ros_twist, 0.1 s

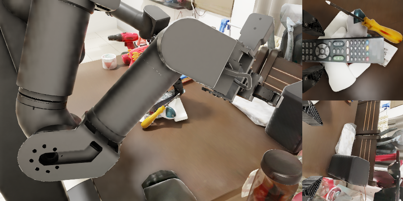R 374 -329 273, 78 23 -58, 26 -96 -3, 105. L 392 48 51, 5 -24 -97, -18 95 -24, 69. Camera -109 -639 598, 41 71 -56, 86 -50 -1

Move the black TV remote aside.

right_twist: {linear: {x: 0.000, y: 0.000, z: 0.000}, angular: {x: 0.00, y: 0.00, z: 0.00}}
right_gripper: {position: 0.105}
left_twist: {linear: {x: 0.000, y: 0.000, z: 0.000}, angular: {x: 0.00, y: 0.00, z: 0.00}}
left_gripper: {position: 0.027}
